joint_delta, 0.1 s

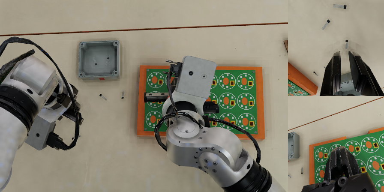R joints -45 -10 30 1 67 45 -64, 364 -19 52, 76 4 -65, 4 -100 -1, 1. L joints -98 44 -116 39 84 -60 24, 318 182 25, 0 -2 -100, 49 87 -2, 14. Camera 163 -12 690, 26 9 -96, 1 -100 -8

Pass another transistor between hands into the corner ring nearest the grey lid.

R504505513504486487507499 L517504498516493501490501
